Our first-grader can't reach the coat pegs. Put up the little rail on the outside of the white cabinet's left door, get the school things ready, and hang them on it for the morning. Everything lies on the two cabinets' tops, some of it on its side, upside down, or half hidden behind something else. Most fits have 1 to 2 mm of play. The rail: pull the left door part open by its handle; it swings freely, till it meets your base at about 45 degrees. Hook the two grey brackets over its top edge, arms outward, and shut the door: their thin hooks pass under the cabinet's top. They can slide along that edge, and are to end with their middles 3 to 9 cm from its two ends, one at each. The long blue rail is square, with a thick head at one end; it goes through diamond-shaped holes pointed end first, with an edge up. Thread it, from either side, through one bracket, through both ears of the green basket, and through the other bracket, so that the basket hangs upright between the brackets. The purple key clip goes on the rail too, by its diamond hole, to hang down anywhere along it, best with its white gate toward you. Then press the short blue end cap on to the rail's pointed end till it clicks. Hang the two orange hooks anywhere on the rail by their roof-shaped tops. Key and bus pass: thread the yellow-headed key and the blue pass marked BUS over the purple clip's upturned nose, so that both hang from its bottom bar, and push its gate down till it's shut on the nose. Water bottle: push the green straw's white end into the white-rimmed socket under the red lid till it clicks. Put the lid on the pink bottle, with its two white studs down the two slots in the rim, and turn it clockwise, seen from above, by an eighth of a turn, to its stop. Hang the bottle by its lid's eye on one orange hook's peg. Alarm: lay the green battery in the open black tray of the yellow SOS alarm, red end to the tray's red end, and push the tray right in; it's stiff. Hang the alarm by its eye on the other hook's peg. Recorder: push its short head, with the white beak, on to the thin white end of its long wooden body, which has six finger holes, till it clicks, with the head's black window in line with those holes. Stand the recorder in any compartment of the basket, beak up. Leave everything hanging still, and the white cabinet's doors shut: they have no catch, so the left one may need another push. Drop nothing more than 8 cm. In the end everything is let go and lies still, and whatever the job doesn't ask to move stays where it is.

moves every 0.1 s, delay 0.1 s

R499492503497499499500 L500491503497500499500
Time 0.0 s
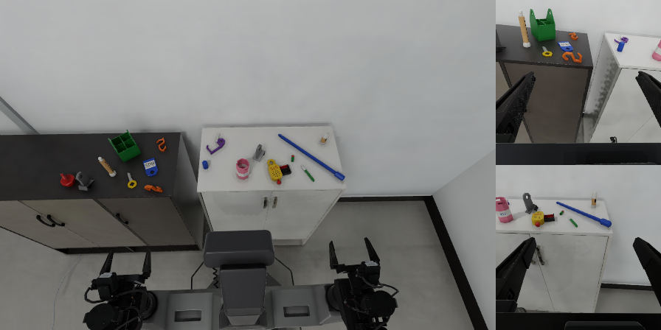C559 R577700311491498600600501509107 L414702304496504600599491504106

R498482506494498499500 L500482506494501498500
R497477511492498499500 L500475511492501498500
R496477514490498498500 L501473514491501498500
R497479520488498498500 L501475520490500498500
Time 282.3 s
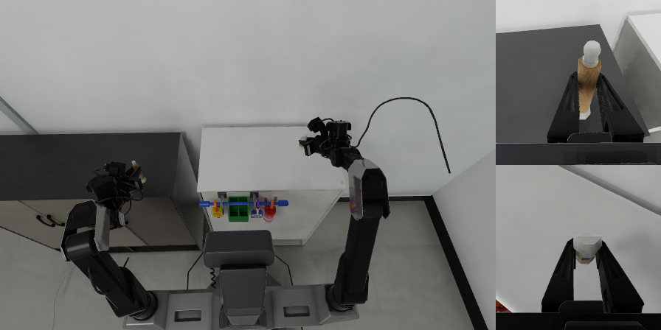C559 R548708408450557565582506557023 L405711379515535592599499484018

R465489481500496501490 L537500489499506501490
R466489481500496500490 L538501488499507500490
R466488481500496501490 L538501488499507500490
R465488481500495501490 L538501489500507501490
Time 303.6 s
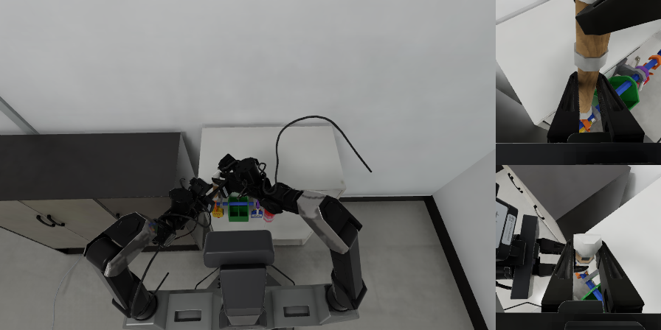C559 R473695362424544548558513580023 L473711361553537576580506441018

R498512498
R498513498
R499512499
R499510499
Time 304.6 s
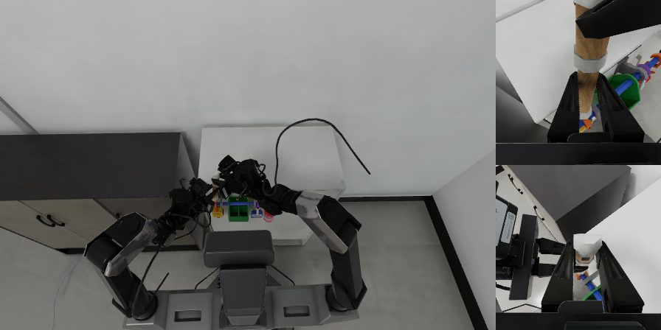C559 R472697362424544548558513580023 L473712361552538576581506441018

R500503499
R500502500 L500498500
hold
L500498500
L500498500
L500498500
L500498500
L500498500
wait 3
R500500500 L500499500500500500516
R500498501501501501490 L500499500500500500516
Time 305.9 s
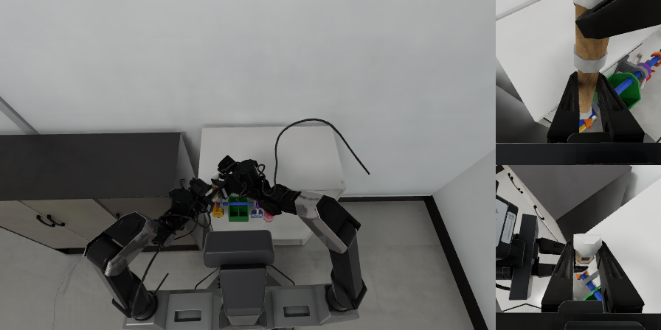C559 R472697362424544548558513580023 L473712361553538576581506441019

R500498501 L494495493500499500513
R500494500 L487496484
R500492501 L482495478
R500491501 L481495477
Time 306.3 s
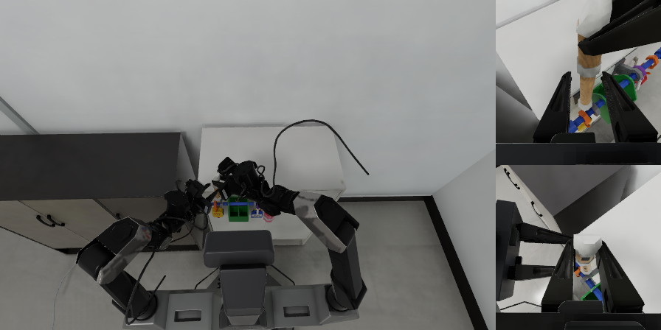C559 R472700362425546548559512580023 L469707356553535577581506441032

R499490501 L488500485
R499491500 L495504494
R510490490504497500490 L498508498
R520490481506494499490 L498508499
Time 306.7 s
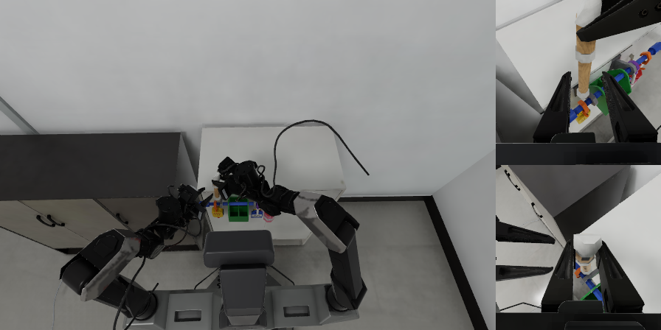C559 R474698360424545547557510582023 L468705353553535577581506441032

R525497475506493497490 L498508499
R525503476506494496490 L499507499
R521513482503496496490 L499506499
R515516488501497496490 L499504499
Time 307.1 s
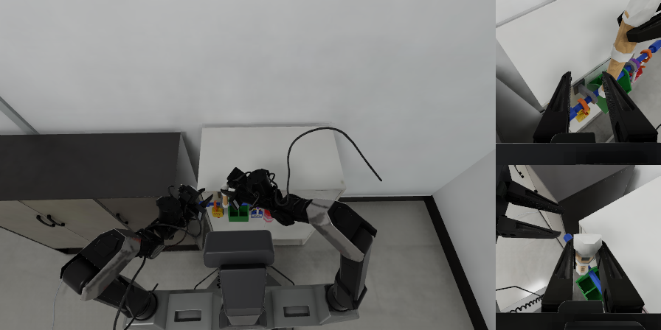C559 R483702352423546544550502586023 L467706353553537576581506441032

R511516492500497496490 L499502500
R507510496
R504508501
R502508503
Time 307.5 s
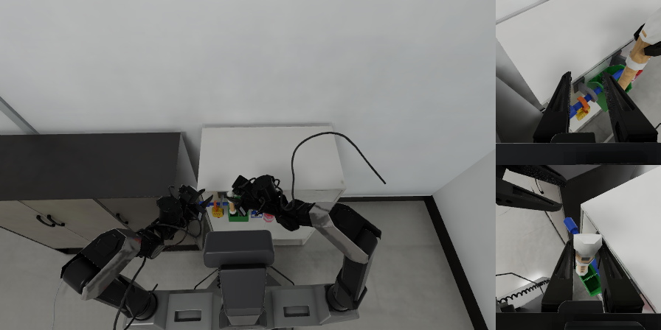C559 R485705350423548542549501587023 L467707353553537576581506441032

R502511504
R502512503499500498490
R502511503
R501509503
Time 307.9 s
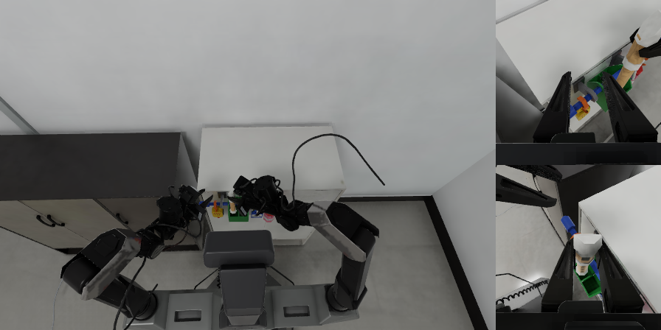C559 R485708351424549542549500587023 L467707353553537576581506441032

R501509504
R501509503500499499490
R501506502
R501503501
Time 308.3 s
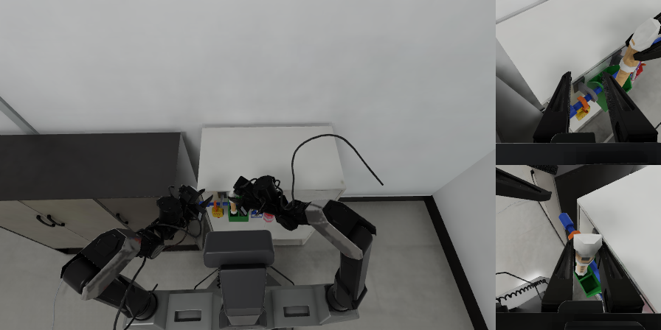C559 R486711352424549542548500588023 L467707353553537576581506441032

hold
hold
R500509501
R500517501500500501490
R500524501500500501490
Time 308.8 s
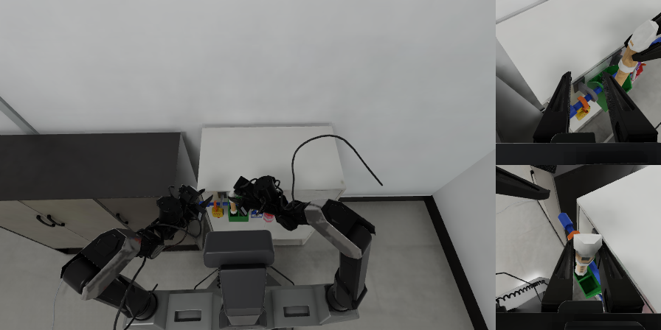C559 R485712353423547543548500588023 L467707353553537576581506441032

R500527500499500501490
R500528500
R501527500
R501521500
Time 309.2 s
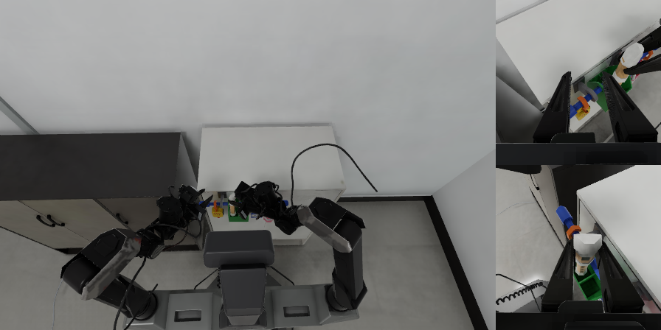C559 R485721353422546542548500588023 L467707353553537576581506441032

R501517500
R500514500
R500513500
R500511500
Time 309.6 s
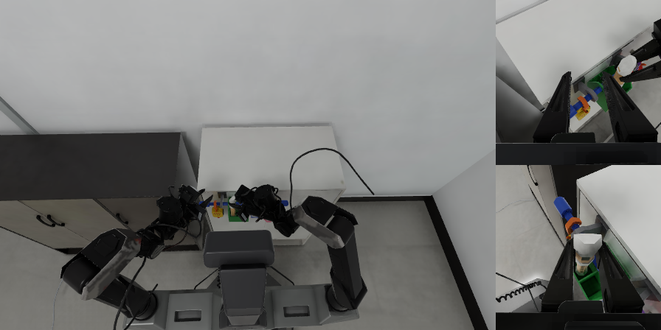C559 R485726353422547542548500588023 L467707353553537576581506441032

R501510500
R501509500
R501510500
R500510500
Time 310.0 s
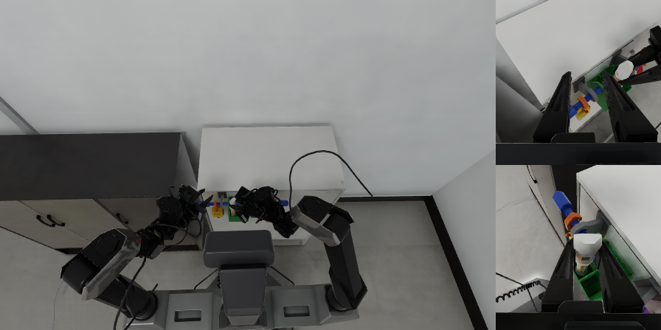C559 R485729353422547542548500588023 L467707353553537576581506441032

R500507500
R500504500
hold
hold
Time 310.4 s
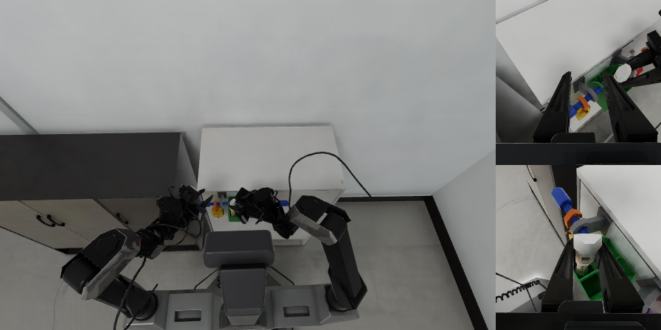C559 R485730353422547542548501588024 L467707353553537576581506441032

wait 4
R500501500500500500522
R500501500500500500522
R500501500500500500517
hold
hold
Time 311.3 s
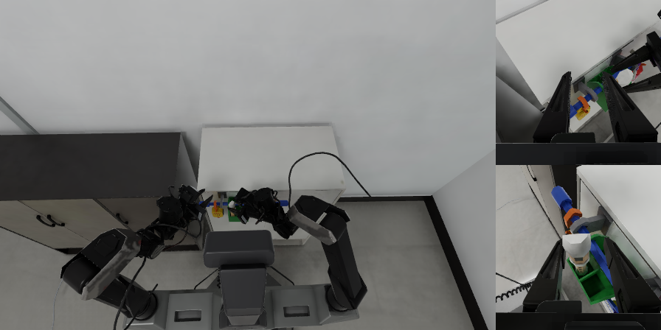C559 R485731353422547542548501588043 L467707353553537576581506441032

hold
hold
R510493494
R520487489
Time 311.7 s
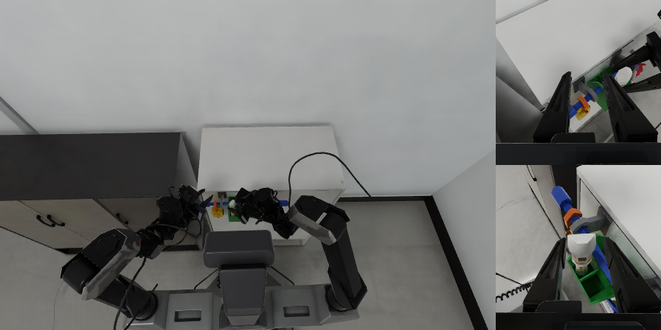C559 R486731352423548542548501588043 L467707353553537576581506441032

R526488488499503499490
R527493490499506498490
R525508490497508495470
R522518492495509494474
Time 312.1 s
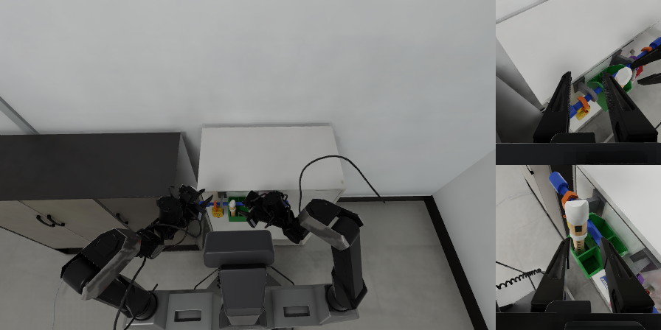C559 R498731348429553546555501583016 L467707353553537576581506441032

R521523493494510493479
R519523493495509493492
R512516494497505496500
R509513498497504497500
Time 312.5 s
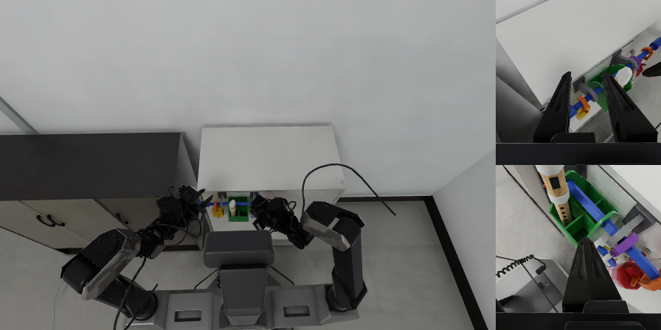C559 R505738347438560551564501577000 L467707353553537576581506441032

R510512502498505496500
R510512503498505496500
R509511503498504497500
R506508502498502498500
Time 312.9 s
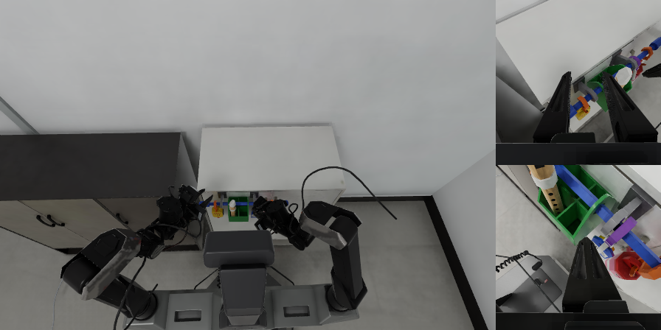C559 R507742348443563553568500573000 L467707353553537576581506441032

R503504504
R500501506
R499499508
R499499509
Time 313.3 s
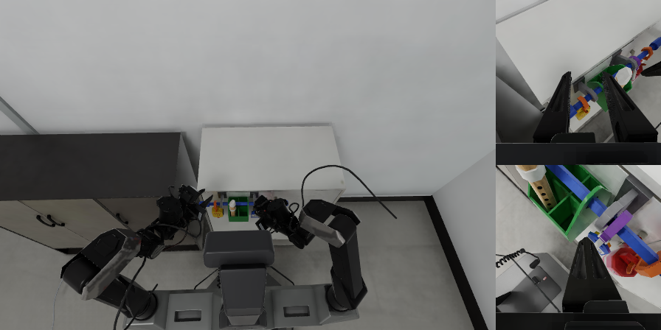C559 R508743350444565552569500573000 L467707353553537576581506441032

R500499509
R500500507
R500500503
hold
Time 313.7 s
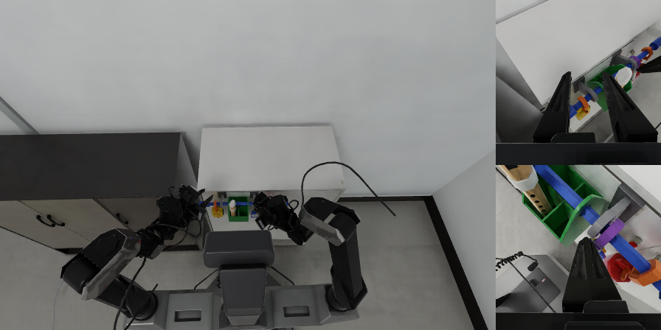C559 R508743352444564553569500572000 L467707353553537576581506441032

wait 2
R499500503
R499499505
R500499507
R500499508
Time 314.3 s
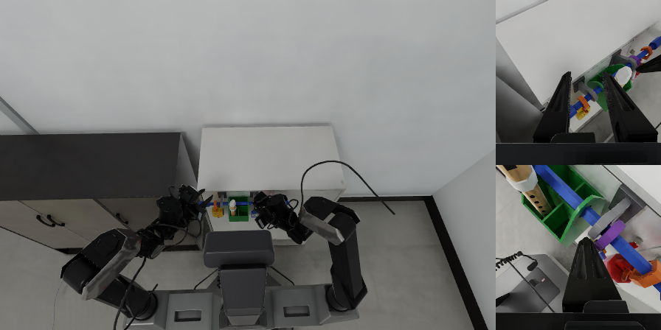C559 R508743353444565551568501573000 L467707353553537576581506441032

R501499509
R501498511
R502497513502502501500
R500500500500500500500
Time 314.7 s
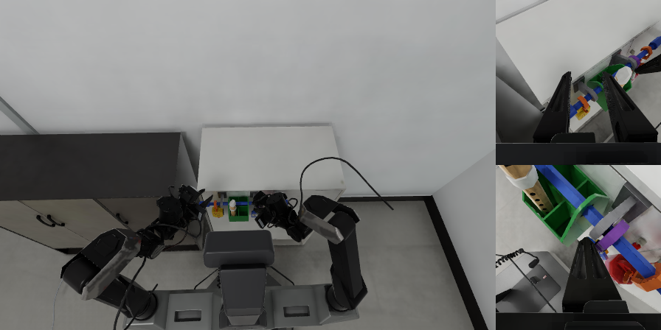C559 R507744353443567548566502575000 L467707353553537576581506441032

R500500500
hold
R500499502
R500498502
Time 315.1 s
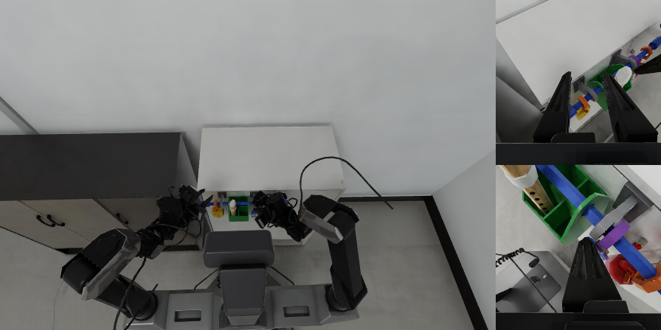C559 R507744353444567549567502575000 L467707353553537576581506441032

R500498497
R499498492
R503494484
R506489477
R508481474500498501525
